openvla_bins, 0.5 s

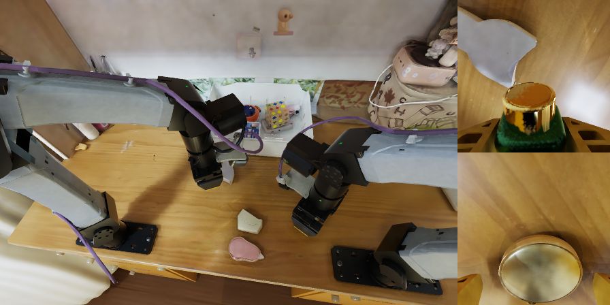R 210 147 524, 9 59 80, 67 -63 39, 79. L -48 59 547, 10 57 81, 27 77 -58, 39. Camera 543, -8 -59 -81

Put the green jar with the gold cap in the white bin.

128 128 128 128 128 128 218 133 81 119 129 135 136 0
